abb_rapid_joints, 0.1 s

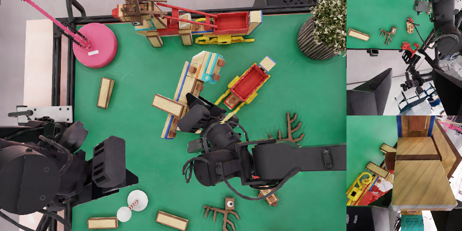R joints 8 106 76 -11 57 -76, 83 11 214, 77 53 -36, 6 50 86, 31. L joints -6 89 119 -81 11 -119, -81 122 398, -27 -59 -76, 39 -79 47, 49. Camera 13 -20 822, 5 13 -99, 0 -99 -13
T_ROB_R: MoveAbsJ [8.2,105.7,75.9,-11.3,56.5,-76.3], vmax, fine, tool0;
T_ROB_R: g_MoveTo 30.9;
T_ROB_L: MoveAbsJ [-6.1,89.3,118.9,-80.8,11.3,-119.2], vmax, fine, tool0;
T_ROB_L: g_MoveTo 48.7;

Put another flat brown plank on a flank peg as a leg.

T_ROB_R: g_MoveTo 16.7;
T_ROB_L: MoveAbsJ [-18.5,91.5,119.4,-81.9,6.2,-110.3], vmax, fine, tool0;
T_ROB_L: g_MoveTo 49.4;
